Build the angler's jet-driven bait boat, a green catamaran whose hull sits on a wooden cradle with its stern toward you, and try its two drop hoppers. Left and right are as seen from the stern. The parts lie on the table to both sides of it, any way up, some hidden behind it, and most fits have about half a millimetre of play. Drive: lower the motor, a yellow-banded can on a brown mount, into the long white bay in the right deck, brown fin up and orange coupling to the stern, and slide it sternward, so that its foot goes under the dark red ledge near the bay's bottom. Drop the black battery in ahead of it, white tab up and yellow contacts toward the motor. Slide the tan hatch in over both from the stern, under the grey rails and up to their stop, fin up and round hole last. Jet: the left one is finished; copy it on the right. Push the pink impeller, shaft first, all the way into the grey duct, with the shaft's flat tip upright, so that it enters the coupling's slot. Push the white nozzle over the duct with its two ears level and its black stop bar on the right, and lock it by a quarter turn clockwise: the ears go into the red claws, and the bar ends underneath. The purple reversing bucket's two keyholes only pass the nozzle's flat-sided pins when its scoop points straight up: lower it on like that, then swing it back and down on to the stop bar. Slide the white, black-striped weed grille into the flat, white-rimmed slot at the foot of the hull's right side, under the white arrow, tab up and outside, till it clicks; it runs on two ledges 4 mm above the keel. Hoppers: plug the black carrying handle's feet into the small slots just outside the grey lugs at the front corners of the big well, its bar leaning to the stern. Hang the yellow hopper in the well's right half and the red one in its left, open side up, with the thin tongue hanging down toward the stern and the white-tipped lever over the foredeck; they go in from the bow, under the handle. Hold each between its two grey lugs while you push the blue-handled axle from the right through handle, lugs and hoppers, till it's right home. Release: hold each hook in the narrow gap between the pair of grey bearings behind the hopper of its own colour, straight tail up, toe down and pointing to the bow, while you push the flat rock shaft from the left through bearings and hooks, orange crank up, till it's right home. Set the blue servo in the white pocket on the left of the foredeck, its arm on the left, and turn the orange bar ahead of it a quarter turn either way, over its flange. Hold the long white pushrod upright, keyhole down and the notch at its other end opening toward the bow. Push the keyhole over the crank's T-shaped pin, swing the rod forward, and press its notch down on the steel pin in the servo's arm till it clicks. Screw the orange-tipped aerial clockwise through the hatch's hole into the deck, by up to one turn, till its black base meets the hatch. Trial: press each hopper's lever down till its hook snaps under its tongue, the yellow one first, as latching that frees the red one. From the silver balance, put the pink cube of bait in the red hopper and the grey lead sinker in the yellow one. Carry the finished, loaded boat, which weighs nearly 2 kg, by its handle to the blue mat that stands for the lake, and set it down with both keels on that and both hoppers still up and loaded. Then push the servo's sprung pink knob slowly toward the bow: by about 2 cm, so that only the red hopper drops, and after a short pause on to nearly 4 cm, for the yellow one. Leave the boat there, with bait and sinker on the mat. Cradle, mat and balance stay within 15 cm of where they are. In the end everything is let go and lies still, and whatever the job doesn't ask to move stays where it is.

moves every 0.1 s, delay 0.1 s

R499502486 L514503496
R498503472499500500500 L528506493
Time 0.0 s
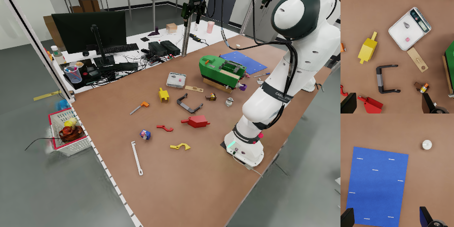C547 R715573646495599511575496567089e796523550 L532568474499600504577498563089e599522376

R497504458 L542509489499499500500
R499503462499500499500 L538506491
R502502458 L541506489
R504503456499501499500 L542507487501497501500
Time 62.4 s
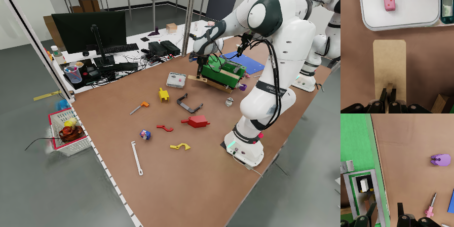C547 R654637543499600505570497571032e767532533 L565660493500600501526499596007e596530397

R539504521506509505500 L519468510499501500493
R543506523506510506500 L523464512499501500493
R533504519506508505500 L519470510
R535504519505507506500 L522470510499500500493
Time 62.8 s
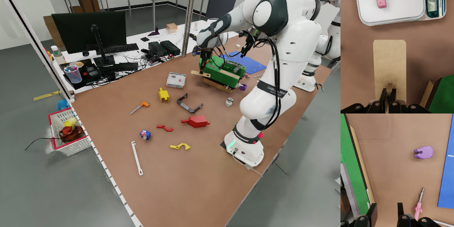C547 R665639548498600509576496565032e776527534 L570650496500600501530499595007e599528394

R536504520505507506500 L524470510498500500493
R541506522506508506500 L529467511
R532503519505507506500 L523474510
R533503519505507506500 L526474511499499501493
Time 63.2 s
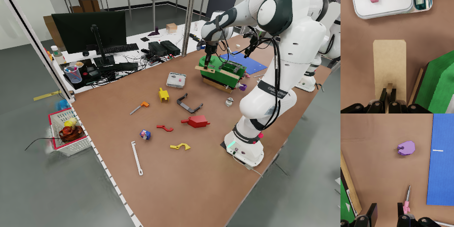C547 R676642553497599512580495560032e784524535 L576642498501600500533499594007e601526391

R534503520504507506500 L529475510499500500493
R539505523505508506500 L534473511
R530503520504506506500 L527479509
R531502520504506506500 L529479510499499501493
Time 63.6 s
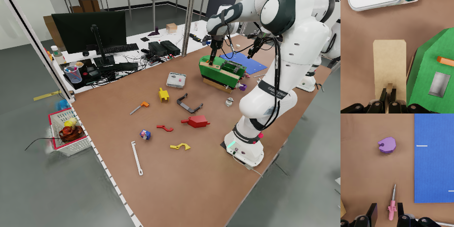C547 R686645557496599515583495555032e792522537 L585635500501600501535499594007e603526390

R533502520504507507500 L532480510499499501493
R538503523504508507500 L537478511499500501493
R529501518504506506500 L529483509
R531500518504505506500 L531483509499499501493
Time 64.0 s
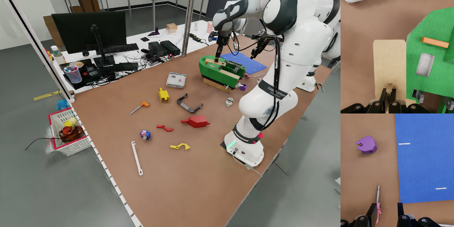C547 R697648562495598517587495550032e800521538 L595629503501600501538499592007e606525389

R532499519504505507500 L532484509498499501493
R537501522504506507500 L538483510498500501493
R529499518503505507500 L530487509
R517496512502504506500 L532489510499499501493
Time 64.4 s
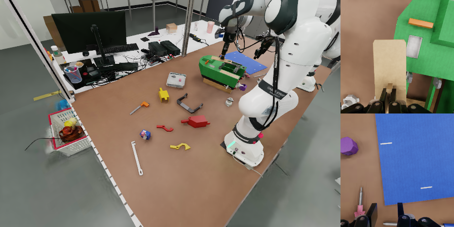C547 R707650567494598520589496545032e808520539 L605625504501600500541499591007e607525389

R505493507502502505500 L534490510499499501493
R497493505502501505500 L540490511499500501493
R495494506502501504500 L531493510
R494495507503501504500 L533494511498499501493
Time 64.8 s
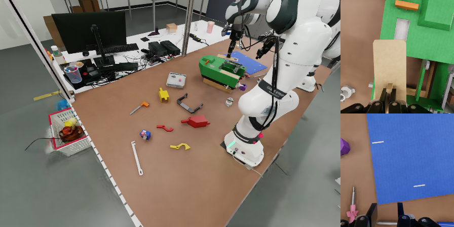C547 R711650567493598520590498544032e813520539 L616621506502600501544499590007e609525389

R494495507503501504500 L535496512498500501493
R496496506502501503500 L541497514
R498497504 L531499513
R499498502 L533500513499499502493
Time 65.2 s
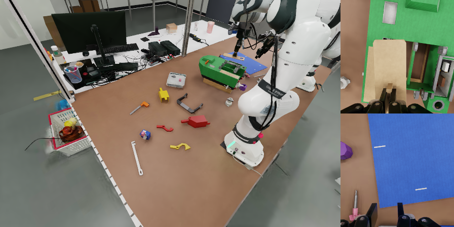C547 R710649569491597522590499543032e813520539 L627619507502600500546499589007e611526390

L534501513499500502493
L540501514499501502493
L530502513499500503493
L531504513499500503493
